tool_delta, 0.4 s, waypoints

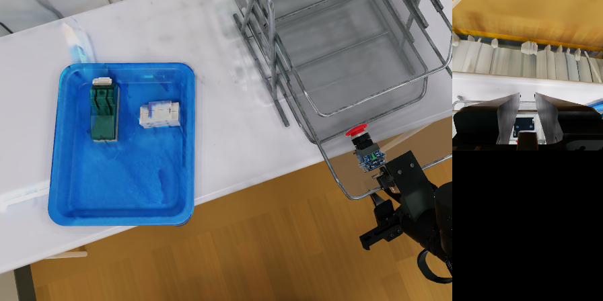R 251 672 88, -29 79 54, -88 -1 -47, 22. L -197 500 -98, -32 15 94, -95 3 -32, 86. Camera 749, 0 97 23, 100 0 0

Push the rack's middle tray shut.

R454494533501497501499
